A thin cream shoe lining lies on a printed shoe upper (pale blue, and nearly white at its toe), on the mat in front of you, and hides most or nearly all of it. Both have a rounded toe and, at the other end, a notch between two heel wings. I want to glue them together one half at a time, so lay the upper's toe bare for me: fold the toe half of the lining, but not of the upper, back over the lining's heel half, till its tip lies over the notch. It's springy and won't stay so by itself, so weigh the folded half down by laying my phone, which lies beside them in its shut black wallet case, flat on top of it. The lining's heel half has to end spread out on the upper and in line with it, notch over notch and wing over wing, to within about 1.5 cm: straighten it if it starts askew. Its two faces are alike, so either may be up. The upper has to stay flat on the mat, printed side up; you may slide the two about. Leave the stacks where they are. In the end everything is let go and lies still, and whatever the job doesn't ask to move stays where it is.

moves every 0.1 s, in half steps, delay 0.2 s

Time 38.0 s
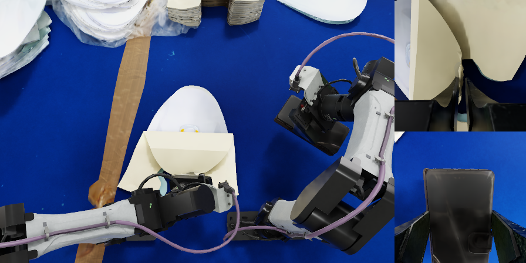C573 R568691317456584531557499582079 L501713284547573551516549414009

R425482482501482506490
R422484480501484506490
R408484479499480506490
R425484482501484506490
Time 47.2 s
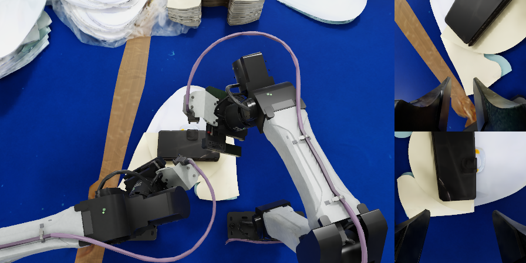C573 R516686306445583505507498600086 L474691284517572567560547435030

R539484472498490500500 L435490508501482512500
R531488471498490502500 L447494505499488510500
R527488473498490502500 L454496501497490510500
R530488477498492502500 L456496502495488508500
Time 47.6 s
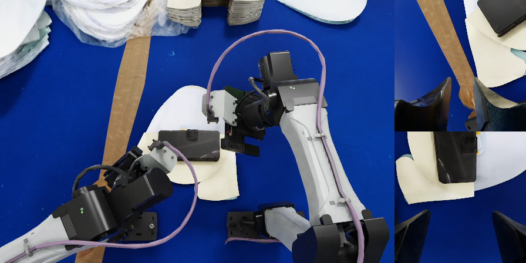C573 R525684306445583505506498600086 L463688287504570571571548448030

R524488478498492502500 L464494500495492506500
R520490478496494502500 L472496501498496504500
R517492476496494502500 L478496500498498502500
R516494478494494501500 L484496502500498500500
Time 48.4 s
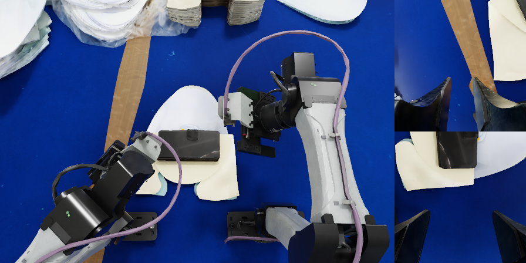C573 R533682305445583506504496600086 L453687288492572569574550456030

R500500480492496501500 L502496502
R500500480492498501500 L504496502
R500500480492498501500 L502496502
R500500480492498501500 L502496502
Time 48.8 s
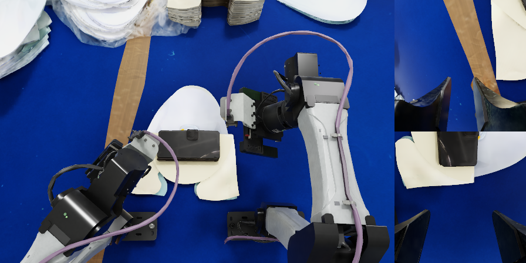C573 R534682305445583506503495600086 L452687289492572569574551456030

R500500484492498501500 L502496502
R499500488
R499500494
hold
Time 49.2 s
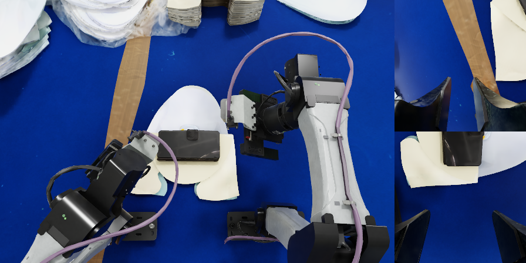C573 R534682303445583503503498600086 L453686289493572569574550456030

hold
hold
hold
hold
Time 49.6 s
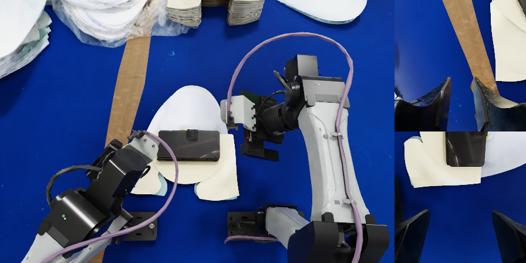C573 R534682302444583502502500600086 L453686289493572569574550456030

hold
hold
hold
hold
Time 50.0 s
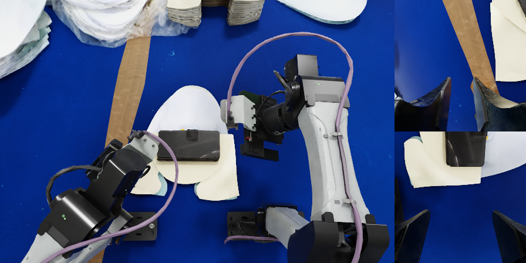C573 R534682302444583502502500600086 L453686289493572569575550456030

hold
hold
hold
hold
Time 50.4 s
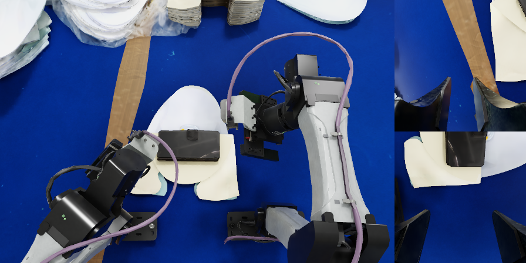C573 R534682302444583502502500600086 L453686289493572569575550456030

hold
hold
hold
hold
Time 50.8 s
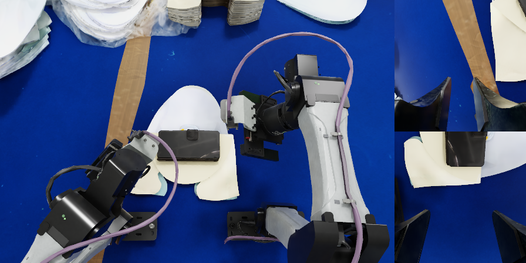C573 R534682302444583502502500600086 L453686289493572569575550456030

done
